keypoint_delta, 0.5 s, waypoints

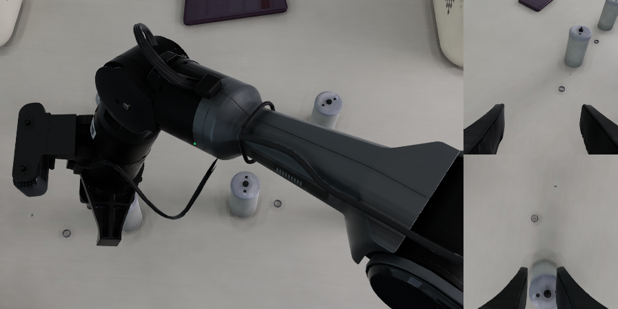R -128 593 262, -33 94 0, -7 -2 100, 24. L -303 599 341, 67 47 58, 66 -1 -75, 61. Camera 701, 3 89 46, 100 -3 0

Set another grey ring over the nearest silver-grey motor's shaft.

R443550492508501488503503496 L500500500503500497497500503
